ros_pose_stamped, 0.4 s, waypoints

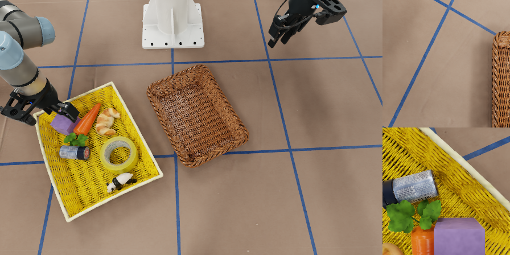R 472 -369 84, 0 1 -100, -39 -92 -1, 87. L 335 322 238, 10 -21 -97, 42 -87 24, 56. Camera 872 2 803, -42 5 -90, 7 100 3
right_pose: {position: {x: 0.4724, y: -0.3692, z: 0.0845}, orientation: {x: -0.980, y: 0.200, z: 0.000, w: 0.003}}
right_gripper: {position: 0.0873}
left_pose: {position: {x: 0.3347, y: 0.3225, z: 0.2384}, orientation: {x: 0.968, y: 0.223, z: 0.024, w: 0.116}}
left_gripper: {position: 0.0556}

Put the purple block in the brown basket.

right_pose: {position: {x: 0.4756, y: -0.3703, z: 0.0622}, orientation: {x: -0.980, y: 0.197, z: 0.001, w: 0.004}}
right_gripper: {position: 0.0840}
left_pose: {position: {x: 0.3346, y: 0.3227, z: 0.2385}, orientation: {x: 0.968, y: 0.222, z: 0.024, w: 0.116}}
left_gripper: {position: 0.0554}
